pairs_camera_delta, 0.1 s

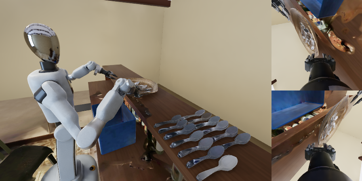R 46 22 1022, 43 16 89, -19 -94 27, 46. L -234 -148 1402, 86 42 28, -49 54 69, 45. Camera 811, 0 -92 -38

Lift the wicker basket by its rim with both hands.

R: position x=+3 y=-3 z=+3 rotation rx=-0.4 ry=-0.2 rz=+0.1 grip=+1 | L: position x=+1 y=-2 z=+3 rotation rx=+0.1 ry=-0.1 rz=+1.0 grip=-1
